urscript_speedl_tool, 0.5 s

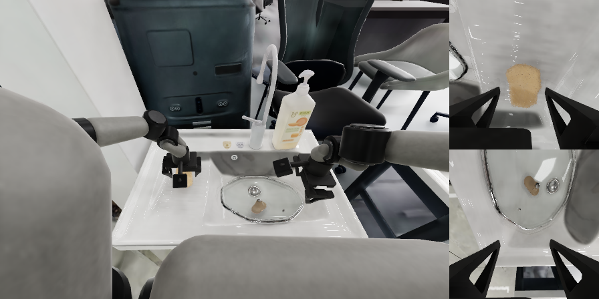R 237 444 274, -1 100 0, 1 0 100, 89. L -153 530 379, -9 100 1, -99 -9 -13, 84. Base. Camera 500, 0 72 69, 100 0 0

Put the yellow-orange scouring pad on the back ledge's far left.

speedl(in_tool([0.000, 0.000, 0.000, 0.00, 0.00, 0.00]), a=5) # right
rq_move(2) # right
speedl(in_tool([0.004, 0.002, 0.023, 0.00, 0.01, 0.01]), a=5) # left
rq_move(18) # left
set_base([0.000, 0.000, 0.000])
